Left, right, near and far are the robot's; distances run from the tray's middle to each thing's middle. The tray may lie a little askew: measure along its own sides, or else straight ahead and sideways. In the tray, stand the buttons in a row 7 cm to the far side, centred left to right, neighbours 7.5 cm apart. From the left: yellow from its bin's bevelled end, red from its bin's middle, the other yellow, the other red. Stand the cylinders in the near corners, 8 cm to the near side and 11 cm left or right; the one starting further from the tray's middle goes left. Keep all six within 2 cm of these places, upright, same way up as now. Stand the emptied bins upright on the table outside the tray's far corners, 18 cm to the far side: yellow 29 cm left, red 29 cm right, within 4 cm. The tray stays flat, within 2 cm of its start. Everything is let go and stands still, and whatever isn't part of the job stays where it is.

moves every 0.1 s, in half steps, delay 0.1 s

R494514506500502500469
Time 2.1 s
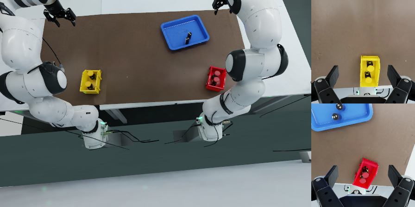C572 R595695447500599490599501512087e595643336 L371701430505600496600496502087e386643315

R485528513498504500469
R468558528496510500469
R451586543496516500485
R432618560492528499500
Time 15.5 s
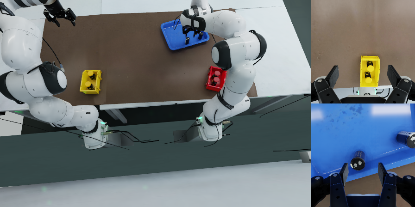C572 R562764465500600500600500498056e585652357 L371701430505600496600496502087e386643315

R486556501
R494570504
R497568508
R497560510
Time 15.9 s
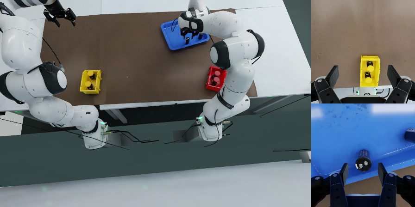C572 R560769463500600499600500498056e584653358 L371701430505600496600496502087e386643315

R497542510
R497528510
R497518510
R497514510
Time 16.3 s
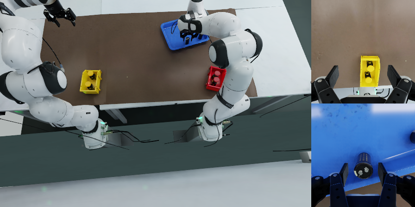C572 R560773464500600498600500498056e584655360 L371701430505600496600496502087e386643315

R498514506504500500460
R498512504502500500460
R498508502500500500460
R500504500500500500460
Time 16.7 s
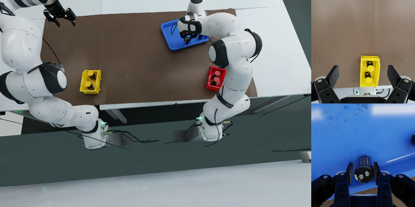C572 R559775464500600500600500498035e584655361 L371701430505600496600496502087e386643315

R500502500500500500469
R500502500500500500469
R500490500500500502469
R500478500
R494458500
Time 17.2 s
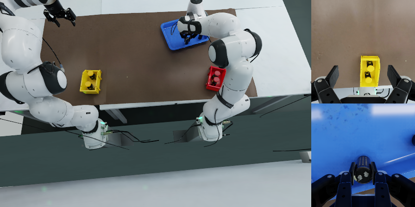C572 R559775464500600500600500498031e584655361 L371701430505600496600496502087e386643315

R486438497500502502490
R468430492498504500490
R455428483498508500490
R455442481496506500490
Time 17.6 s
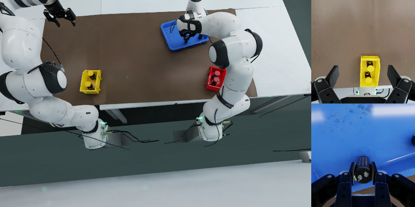C572 R557772465500600501600500497031e584655360 L371701430505600496600496502087e386643315

R459456481
R477470484
R491476487
R501480490
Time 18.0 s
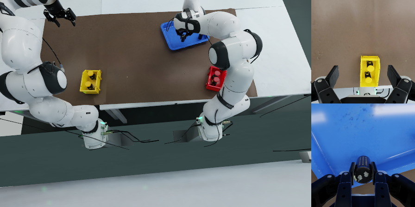C572 R550767464499600501600501495031e583654358 L371701430505600496600496502087e386643315

R503480490
R503480492
R503480492
R502480494
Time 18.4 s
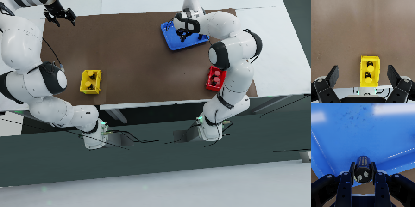C572 R550766463499600501600501495031e583653358 L371701430505600496600496502087e386643315

R502484494
R502490496
R502496496
hold
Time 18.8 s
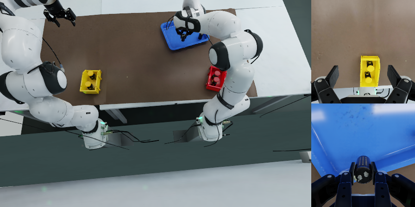C572 R550764463500600500600500495031e583653357 L371701430505600496600496502087e386643315

R500504498
R500504498
R500504498
R500504500
R500504498
R500504500
R500504500
hold
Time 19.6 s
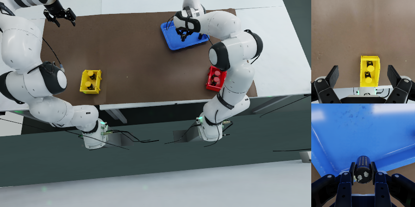C572 R551764463500600499600500495031e583653357 L371701430505600496600496502087e386643315

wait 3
R488502499502508500490
R476504496502514500490
R458508493502528500490
R444510492502540500490
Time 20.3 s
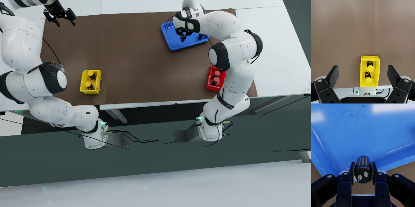C572 R549764462500600499599500490031e582653357 L371701430505600496600496502087e386643315

R434518492502544500490
R430526491502544500490
R446538498502530500490
R462548505502518502490
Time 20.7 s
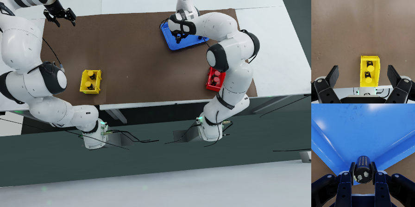C572 R540766459500600499595499469031e580653357 L371701430505600496600496502087e386643315

R481548511502508502490
R493544514
R497530512
R495516510
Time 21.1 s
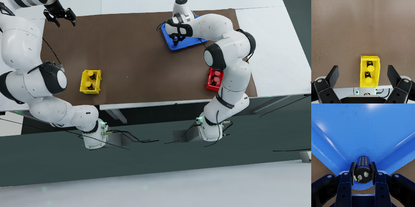C572 R537772458501600499593499464031e578655359 L371701430505600496600496502087e386643315

R495506510
R493502508
R493502508
R496502506
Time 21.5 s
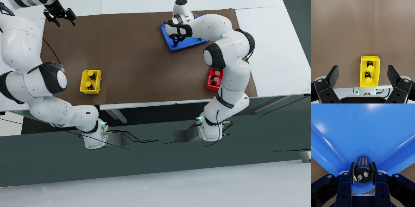C572 R537773459501600500593499464031e577656360 L371701430505600496600496502087e386643315

R496502504500500502525
R496504502500500500525
R496504502500500500525
R496504502500500500518
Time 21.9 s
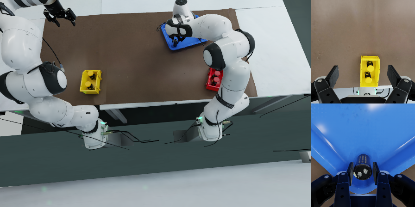C572 R537773459500600500593500464044e577656360 L371701430505600496600496502087e386643315

R498486502500500500506
R498470500
R492444495
R487422489
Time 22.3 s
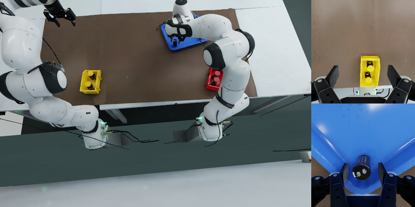C572 R536772460500600501593500464056e577656359 L371701430505600496600496502087e386643315

R458414463500492498500
R430414439500486498500
R394432413504476496500
R373450393506470494500
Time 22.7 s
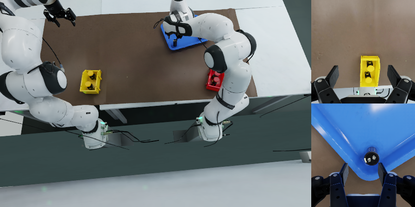C572 R528763458499600503595502468056e577653355 L371701430505600496600496502087e386643315

R367466383511462491500
R370476381515456491500
R371478385521450491500
R373478391524446494500
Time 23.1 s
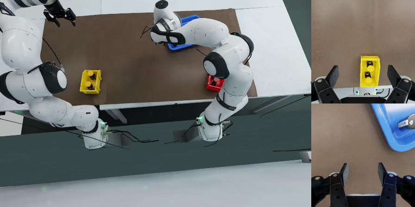C572 R504758442499600507599502486056e573651349 L371701430505600496600496502087e386643315

R375478393526440496500
R375476397526438498500
R374476399528434502500
R372474401528430504500
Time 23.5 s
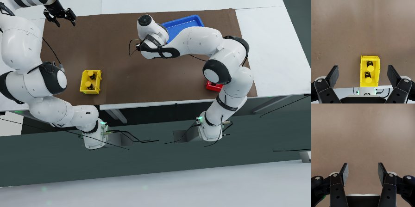C572 R480756425495598518599502515056e570650343 L371701430505600496600496502087e386643315

R372476401528428504500
R372476403528426506500
R370476405526428508500
R366480407525428510500
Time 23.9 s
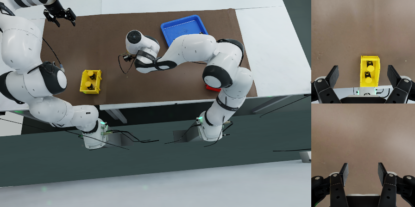C572 R458753409482595526588503548056e566650339 L371701430505600496600496502087e386643315

R360486410523430510500
R354490412521432511500
R345490414519436511500
R339488417517438513500
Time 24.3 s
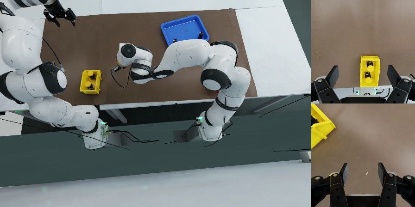C572 R437750392466590527567503574056e562652338 L371701430505600496600496502087e386643315

R335486417515444513500
R331486417515448513500
R337494423513456511500
R343500425511462509500
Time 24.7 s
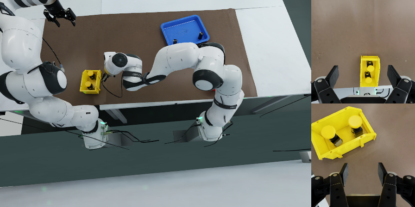C572 R415749377453586521545503589056e553657341 L371701430505600496600496502087e386643315

R367518445510472507500
R390532461508478505500
R427540485508486503500
R456542505508490501500
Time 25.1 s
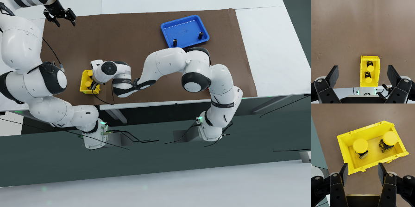C572 R397752365447583516533503594056e543666342 L371701430505600496600496502087e386643315

R475524516508494501500
R485508519508496501500
R489492517508496501500
R491486513508496501500
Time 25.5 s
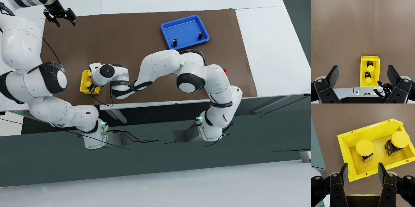C572 R394758365447584515532504595056e538671343 L371701430505600496600496502087e386643315

R491486511508496501500
R493490512508496501500
R495494512508496501500
R497498508
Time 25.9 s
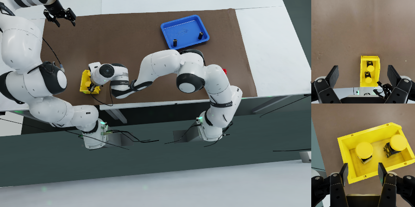C572 R393756365446583516531502595056e538671343 L371701430505600496600496502087e386643315

R498500504
hold
hold
hold
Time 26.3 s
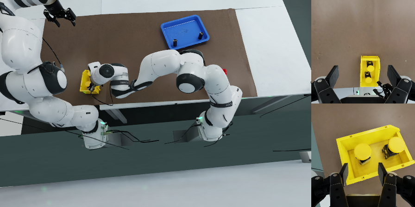C572 R393756366446582517530500595056e538671343 L371701430505600496600496502087e386643315

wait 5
R484500505
R467500512
R443506518
R424512525
R428528521
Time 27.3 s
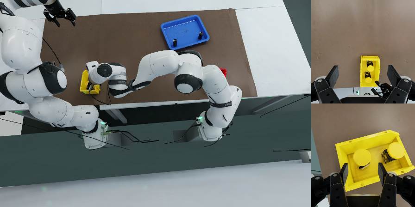C572 R389756368446582518530499595056e535675344 L371701430505600496600496502087e386643315

R439542516
R459550507
R478548505
R490538501
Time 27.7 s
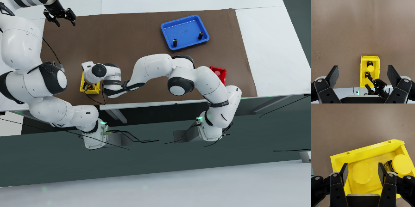C572 R381762370446582518530499596056e529684345 L371701430505600496600496502087e386643315

R494528500
R496518500
R496514500
R496508500
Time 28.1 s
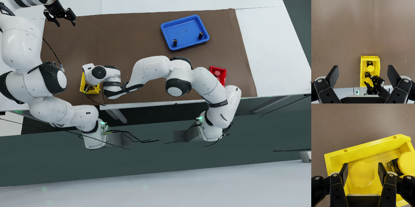C572 R380768370447583517530499595056e527688345 L371701430505600496600496502087e386643315

R496502500
R494498500
R494496500
R496496500498502502460
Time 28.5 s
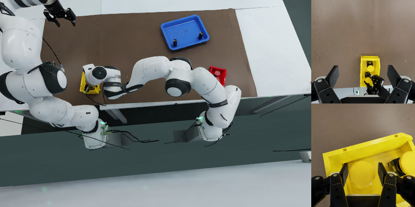C572 R380769370447583517529499596056e527688345 L371701430505600496600496502087e386643315

R498500500498502502460
R498502500498502502460
R500502500498502500460
R504486498498502500460
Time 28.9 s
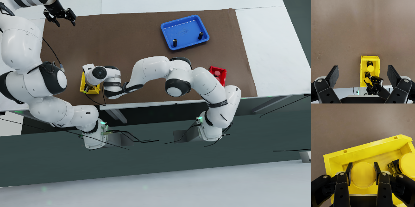C572 R380768370446582517529499596041e527688345 L371701430505600496600496502087e386643315

R506468496498502500460
R508430497
R510394495
R515374493
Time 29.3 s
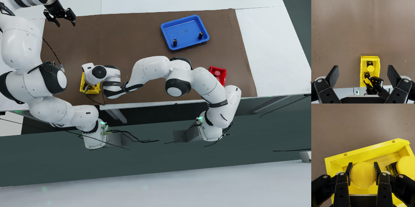C572 R379764371445581518530499595041e527687344 L371701430505600496600496502087e386643315

R521368491496500494490
R540388505494500494490
R557412518495500492490
R593448548495502492490
